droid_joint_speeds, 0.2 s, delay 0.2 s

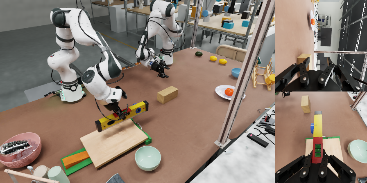R joints 30 17 -31 -121 48 127 -117, 569 -432 155, 3 45 -89, 100 -9 0, 33. L joints -62 29 -16 -148 107 83 95, 341 183 144, 100 -2 1, -1 1 100, 73. Camera 1270 -850 857, -67 51 -55, 61 79 -1

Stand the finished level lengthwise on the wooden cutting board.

[-0.20, 0.18, -0.01, 0.13, 0.07, -0.10, -0.19, 1.00, 0.00, 0.00, 0.00, 0.00, 0.00, 0.00, 0.00, 0.19]
